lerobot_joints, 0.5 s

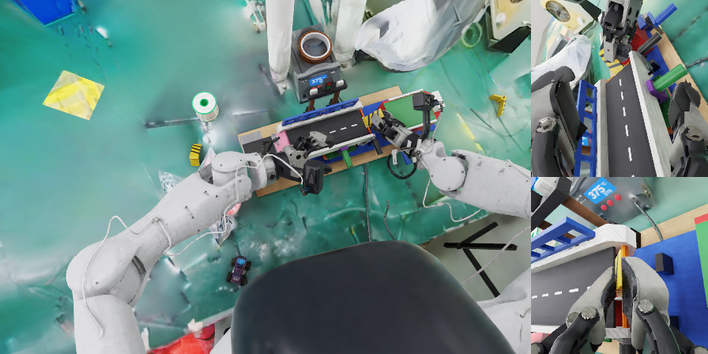R joints 4 -19 -50 -91 36 -23 -22, 480 -349 117, 84 39 -37, 5 -74 -67, 4. L joints 26 -75 -2 -73 85 -11 22, 398 -183 194, 5 -97 -22, -71 12 -70, 70. Camera 193 25 1044, 21 -5 -98, -25 -97 0
{"right_j1.pos": 4.3, "right_j2.pos": -18.9, "right_j3.pos": -50.1, "right_j4.pos": -90.7, "right_j5.pos": 35.7, "right_j6.pos": -23.1, "right_j7.pos": -22.2, "right_grip.pos": 4, "left_j1.pos": 25.9, "left_j2.pos": -74.8, "left_j3.pos": -1.6, "left_j4.pos": -73.1, "left_j5.pos": 85.5, "left_j6.pos": -11.4, "left_j7.pos": 21.9, "left_grip.pos": 58}

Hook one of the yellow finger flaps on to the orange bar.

{"right_j1.pos": -3.6, "right_j2.pos": -21.9, "right_j3.pos": -46.5, "right_j4.pos": -81.3, "right_j5.pos": 47.9, "right_j6.pos": -40.4, "right_j7.pos": -15.1, "right_grip.pos": 0, "left_j1.pos": 25.9, "left_j2.pos": -74.8, "left_j3.pos": -1.6, "left_j4.pos": -73.1, "left_j5.pos": 85.5, "left_j6.pos": -11.4, "left_j7.pos": 21.9, "left_grip.pos": 58}
